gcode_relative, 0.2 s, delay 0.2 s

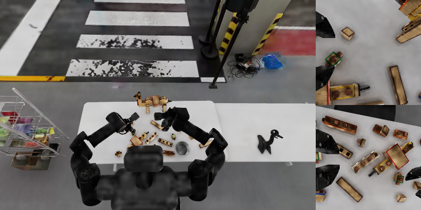R 450 -126 230, -2 27 -96, 99 12 1, 21. L 513 139 119, 34 -15 -93, -76 -63 -18, 54. Camera -94 -38 1429, 53 -4 -85, -4 -100 2

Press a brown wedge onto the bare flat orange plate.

T1 G91 G1 X0.0 Y0.0 Z0.0 A0.0 B0.0 C0.0 S21.2
T2 G91 G1 X19.5 Y4.9 Z-8.6 A-4.1 B-1.2 C14.0 S55.4
